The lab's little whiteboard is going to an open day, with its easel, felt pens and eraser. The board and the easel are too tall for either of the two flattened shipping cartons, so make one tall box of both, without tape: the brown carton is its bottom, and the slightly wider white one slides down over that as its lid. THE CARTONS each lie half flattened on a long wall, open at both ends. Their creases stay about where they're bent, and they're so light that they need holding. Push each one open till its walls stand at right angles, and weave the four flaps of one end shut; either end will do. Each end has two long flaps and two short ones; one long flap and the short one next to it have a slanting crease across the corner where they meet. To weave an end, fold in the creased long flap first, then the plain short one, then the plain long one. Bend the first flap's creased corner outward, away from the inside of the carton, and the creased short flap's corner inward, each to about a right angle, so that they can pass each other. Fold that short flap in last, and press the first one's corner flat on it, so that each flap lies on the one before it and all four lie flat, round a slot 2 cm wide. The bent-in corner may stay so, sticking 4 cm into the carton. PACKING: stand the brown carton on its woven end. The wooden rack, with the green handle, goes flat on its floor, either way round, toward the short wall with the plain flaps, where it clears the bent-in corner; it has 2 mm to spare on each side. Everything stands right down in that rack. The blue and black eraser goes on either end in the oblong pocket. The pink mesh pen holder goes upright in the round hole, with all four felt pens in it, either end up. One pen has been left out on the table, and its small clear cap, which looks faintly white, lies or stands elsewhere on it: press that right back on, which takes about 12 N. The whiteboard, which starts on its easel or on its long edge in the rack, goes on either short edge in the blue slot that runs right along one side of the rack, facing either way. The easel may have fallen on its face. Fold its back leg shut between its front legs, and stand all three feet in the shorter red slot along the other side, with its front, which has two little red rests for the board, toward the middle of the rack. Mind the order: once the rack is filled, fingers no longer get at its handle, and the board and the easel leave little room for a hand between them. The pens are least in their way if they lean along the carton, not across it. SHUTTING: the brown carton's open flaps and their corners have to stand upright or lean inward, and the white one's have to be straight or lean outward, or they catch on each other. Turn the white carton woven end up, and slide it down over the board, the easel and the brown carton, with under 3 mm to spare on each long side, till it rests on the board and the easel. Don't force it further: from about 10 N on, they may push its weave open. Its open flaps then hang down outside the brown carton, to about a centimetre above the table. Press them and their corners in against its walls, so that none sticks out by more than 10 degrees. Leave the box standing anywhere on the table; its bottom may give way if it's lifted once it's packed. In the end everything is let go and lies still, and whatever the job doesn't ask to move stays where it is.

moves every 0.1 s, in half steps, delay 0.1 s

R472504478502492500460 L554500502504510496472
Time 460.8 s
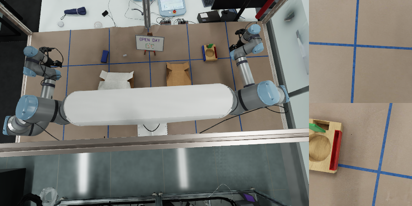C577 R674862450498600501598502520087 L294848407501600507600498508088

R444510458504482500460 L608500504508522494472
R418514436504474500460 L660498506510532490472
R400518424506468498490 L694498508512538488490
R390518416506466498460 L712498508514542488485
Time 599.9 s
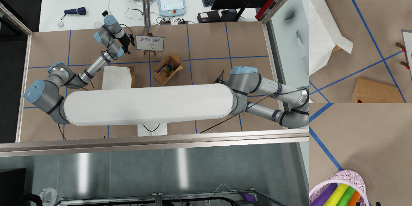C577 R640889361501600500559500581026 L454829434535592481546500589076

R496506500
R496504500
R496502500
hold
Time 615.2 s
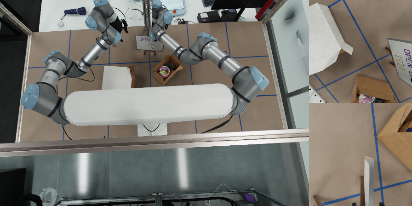C577 R501861480497595469491469405028 L445795441530594484546500589064

R506502500500500498473 L500500500500500500472
R506504500500500498488 L500500500500500500487
R504502500500500498494
R504502500500500500494
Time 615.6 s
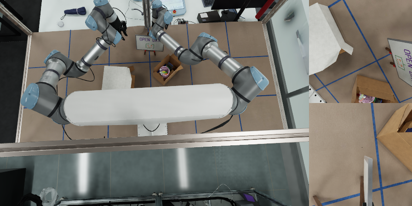C577 R501861480497595469491469405006 L445795441530594484546500589036

R502502500500500500494
hold
hold
hold
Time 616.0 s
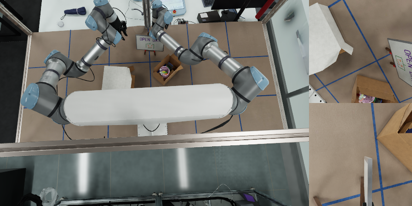C577 R501861480497595469491469405006 L445795441530594484546500589036

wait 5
R498496490508500498494
R498490482516500498494
R498476482516500498494
R492464482514500500494
R490458460514500500494
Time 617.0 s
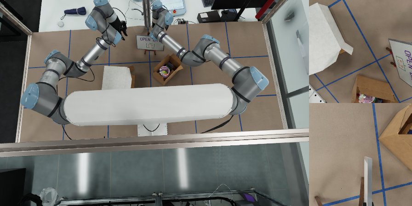C577 R502859480498597474491474404006 L445795441530594484546500589036

R488454438518500500494
R482430422528484498494
R476408410538470496494
R470378416546450494494
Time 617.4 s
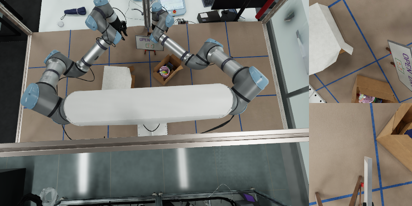C577 R501853473499599483493483402006 L445795441530594484546500589036

R464356424554434492494
R462344432558422492494
R460338438560416490494
R458358442562412490494
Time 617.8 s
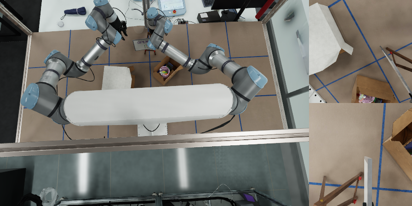C577 R497836465504600506521505402006 L445795441530594484546500589036

R456378444562412490494
R456410446562410490494
R454436446562410488494
R452458446562410490494
